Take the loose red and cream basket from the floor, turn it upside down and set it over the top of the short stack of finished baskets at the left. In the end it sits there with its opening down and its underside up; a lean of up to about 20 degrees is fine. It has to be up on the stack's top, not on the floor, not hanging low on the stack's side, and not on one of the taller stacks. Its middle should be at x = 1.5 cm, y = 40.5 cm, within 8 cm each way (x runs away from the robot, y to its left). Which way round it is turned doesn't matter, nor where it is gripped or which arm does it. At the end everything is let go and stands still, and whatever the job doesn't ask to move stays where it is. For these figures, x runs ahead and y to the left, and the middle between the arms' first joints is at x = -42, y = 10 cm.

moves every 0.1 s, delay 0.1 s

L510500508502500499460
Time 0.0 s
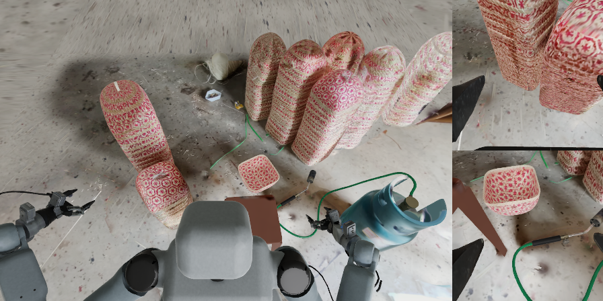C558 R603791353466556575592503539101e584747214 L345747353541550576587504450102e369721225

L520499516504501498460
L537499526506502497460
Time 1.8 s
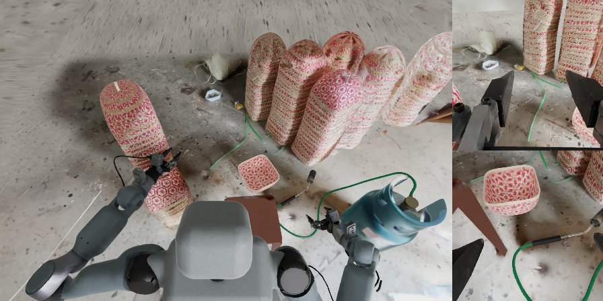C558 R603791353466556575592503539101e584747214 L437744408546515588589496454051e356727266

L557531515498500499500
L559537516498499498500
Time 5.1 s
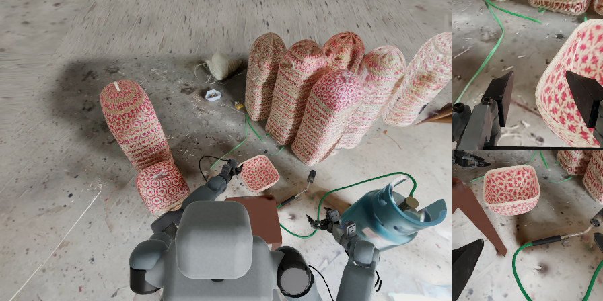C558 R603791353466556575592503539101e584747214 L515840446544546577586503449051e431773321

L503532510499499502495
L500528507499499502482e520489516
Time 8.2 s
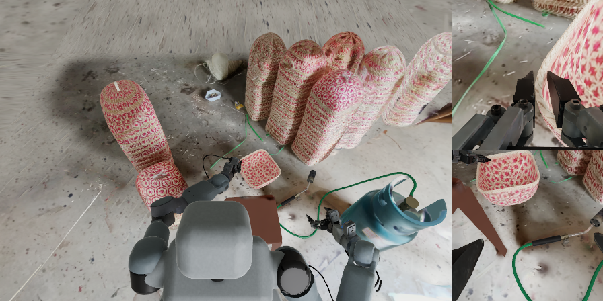C558 R603791353466556575592503539101e584747214 L516836448541545579588501453014e426762334

L495447477503496489490
L494440474505496488490
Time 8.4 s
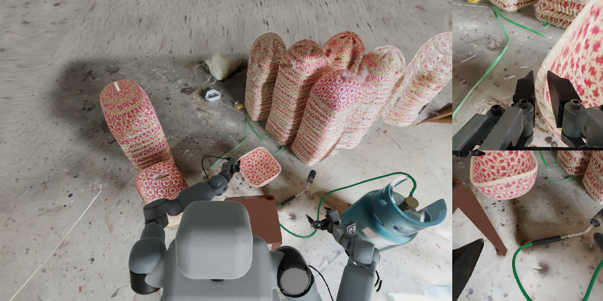C558 R603791353466556575592503539101e584747214 L513827445541541581590496457014e418763331

L490440471506497487490
L489441469508498486490e467511463
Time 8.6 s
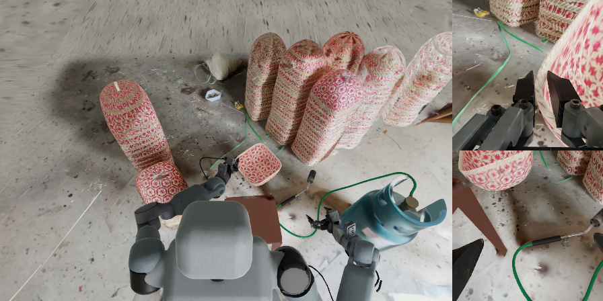C558 R603791353466556575592503539101e584747214 L510815440541535584591490460014e410764326

L483443469511498486490e470512458
L480446468512498486490
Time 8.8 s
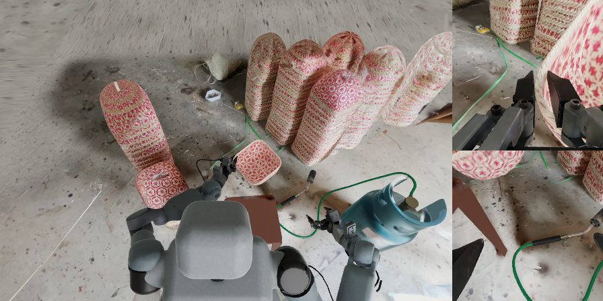C558 R603791353466556575592503539101e584747214 L507803435543524587590484460014e403765319

L477448468514498489490
L477448468517498490490
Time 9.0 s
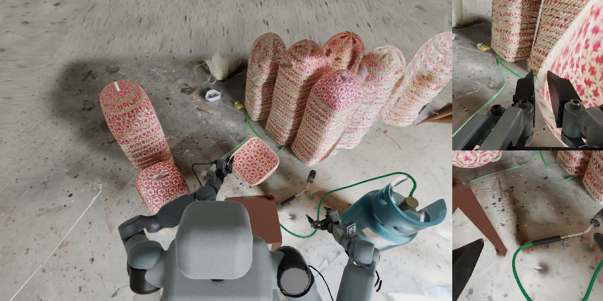C558 R603791353466556575592503539101e584747214 L502792429542512590589479460014e396766312

L476451466518497493490e481504461
L474453465519496495490e485505461
